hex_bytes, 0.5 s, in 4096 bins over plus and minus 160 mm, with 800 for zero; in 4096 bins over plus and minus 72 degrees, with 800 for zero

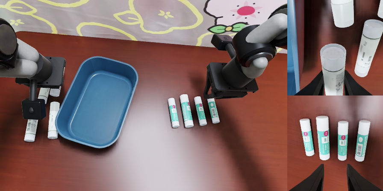R 191 495 231, -20 98 -3, 97 20 10, 28. L -201 533 280, 7 97 23, -100 6 6, 23. Camera 601, 4 91 41, 100 -5 0

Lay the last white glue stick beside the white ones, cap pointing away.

8017F67FB8017FF7FFB0680880A88C856817780D2F
